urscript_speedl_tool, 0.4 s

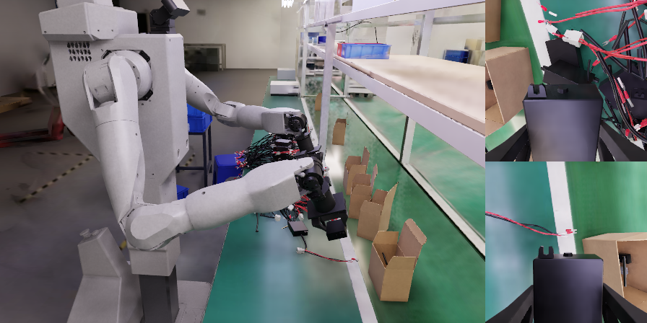R 263 519 891, 44 86 27, 89 -38 -23, 53. L 286 525 1321, 35 93 -12, -87 37 32, 53. Base. Head 0 54. Camera 685, 0 34 94, 100 0 0

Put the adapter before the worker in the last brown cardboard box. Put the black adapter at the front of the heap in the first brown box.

speedl(in_tool([-0.026, 0.081, 0.025, -0.03, 0.07, -0.20]), a=5) # right
rq_move(220) # right
speedl(in_tool([-0.052, -0.104, 0.036, 0.12, -0.01, -0.04]), a=5) # left
rq_move(220) # left
set_base([0.000, 0.000, 0.000])
set_head([0.00, 0.00])
